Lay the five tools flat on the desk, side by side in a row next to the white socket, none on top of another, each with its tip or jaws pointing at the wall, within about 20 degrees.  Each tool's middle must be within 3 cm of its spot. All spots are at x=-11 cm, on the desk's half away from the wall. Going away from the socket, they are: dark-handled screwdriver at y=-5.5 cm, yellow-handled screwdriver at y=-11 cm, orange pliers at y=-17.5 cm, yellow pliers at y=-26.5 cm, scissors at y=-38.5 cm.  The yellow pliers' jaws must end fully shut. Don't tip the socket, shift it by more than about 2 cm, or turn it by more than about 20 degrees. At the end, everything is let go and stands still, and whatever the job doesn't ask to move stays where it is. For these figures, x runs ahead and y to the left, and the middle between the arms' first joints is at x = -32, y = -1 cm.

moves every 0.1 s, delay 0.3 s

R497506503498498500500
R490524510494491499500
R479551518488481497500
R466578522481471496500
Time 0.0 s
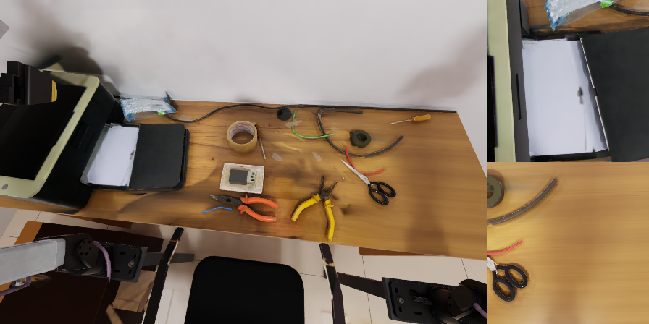C564 R616564294507589546599499486094 L395563320505587549599502486095

R456596519478463494500
R451602508479458492500
R451599495481456492500
R458587485484458492500
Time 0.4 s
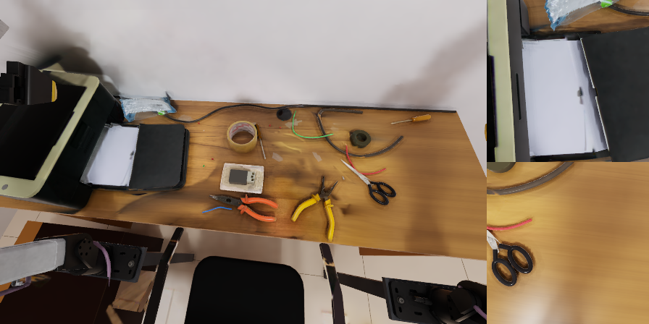C564 R607582298499595531600499506094 L395563320505587549599502486095

R469569482488464493500
R481545487493474495500
R492521495498485497500
R498506502501493499500
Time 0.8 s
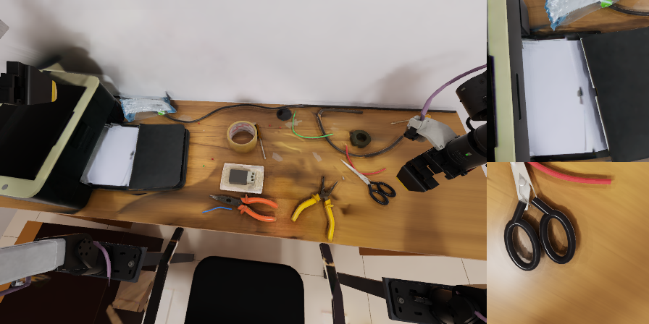C564 R591614293497600503587501549094 L395563320505587549599502486095

R501502501501496499500
R501501497499497499500
R501501495498498499500
R501501494497498499500
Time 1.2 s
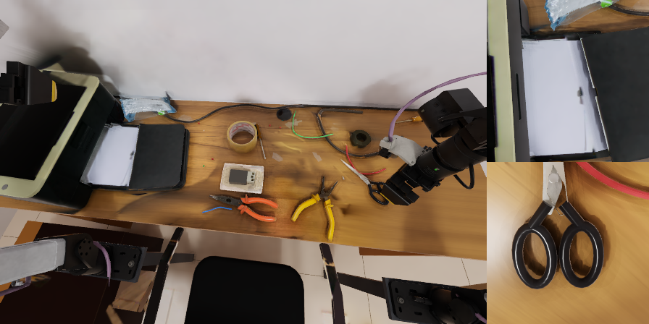C564 R587622292499600501579500561094 L395563320505587549599502486095

R500501494
R500501494
R500501495
R500501496
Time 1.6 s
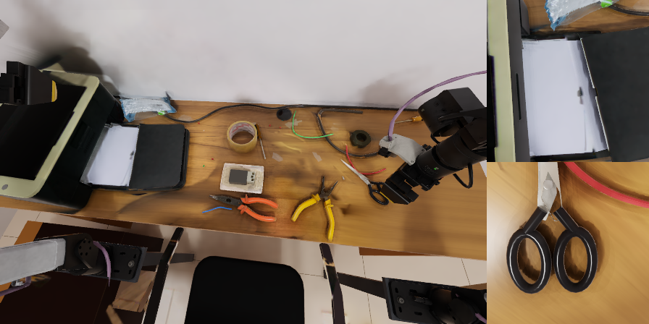C564 R588622292500600502578499563094 L395563320505587549599502486095

R500501497
hold
hold
hold
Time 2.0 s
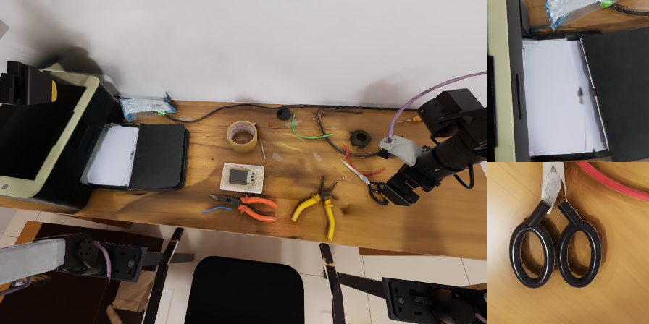C564 R588622291500600500577500563094 L395563320505587549599502486095

hold
R497515499500501500491
R494526498500501500491
R492532499501502500495
R493523505503503501500
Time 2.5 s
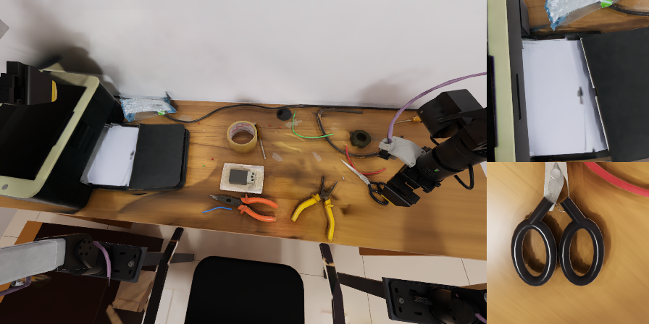C564 R588623291500600500577500563093 L395563320505587549599502486095

R496517511506503501500
R498514514506503501500
R498515511505502501500
R498514509504502501500
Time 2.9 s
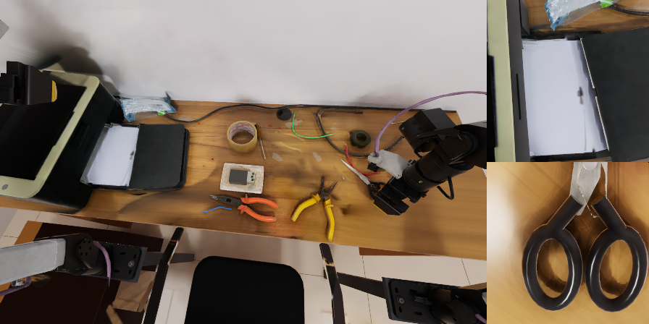C564 R586632287501600495577502564086 L395563320505587549599502486095

R499511509504502501500
R499509509504502501500
R499509509504502501500
R499509507503502501500
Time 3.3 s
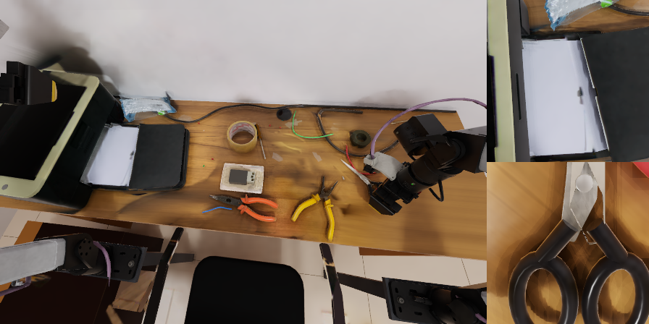C564 R586637288501600497577501564086 L395563320505587549599502486095

R499509507503502501500
R499505507503502501500
R499505505502502501500
R499505505502502501500
